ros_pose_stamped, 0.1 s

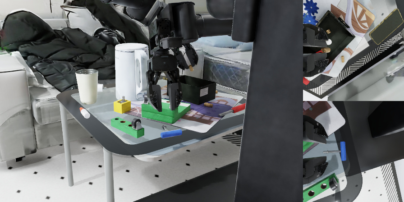R 155 90 73, -32 8 -94, 25 97 0, 32. L 369 -174 141, 1 -53 -85, -56 -71 43, 14. Camera -527 573 387, 80 -50 -33, -53 -85 0
right_pose: {position: {x: 0.1552, y: 0.0904, z: 0.0734}, orientation: {x: -0.122, y: -0.978, z: -0.020, w: 0.168}}
right_gripper: {position: 0.0322}
left_pose: {position: {x: 0.3694, y: -0.1738, z: 0.1414}, orientation: {x: 0.920, y: -0.282, z: 0.084, w: 0.261}}
left_gripper: {position: 0.0144}

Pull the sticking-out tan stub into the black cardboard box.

right_pose: {position: {x: 0.1540, y: 0.0933, z: 0.0684}, orientation: {x: -0.119, y: -0.977, z: -0.019, w: 0.175}}
right_gripper: {position: 0.0330}
left_pose: {position: {x: 0.3701, y: -0.1767, z: 0.1415}, orientation: {x: 0.917, y: -0.285, z: 0.086, w: 0.266}}
left_gripper: {position: 0.0000}
